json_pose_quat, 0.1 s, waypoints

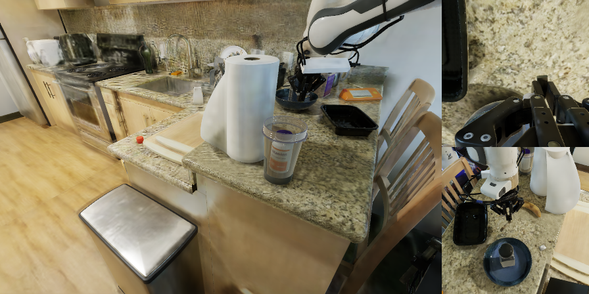R 710 -126 101, 19 -14 -97, 59 81 0, 13. Camera 261 574 377, 69 -49 -53, -59 -80 -2
{"arm": {"position": [0.710, -0.126, 0.101], "rotation": [0.115, 0.308, 0.944, -0.039], "gripper": 0.013}}

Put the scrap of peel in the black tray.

{"arm": {"position": [0.632, -0.181, 0.088], "rotation": [0.113, 0.296, 0.948, -0.032], "gripper": 0.000}}
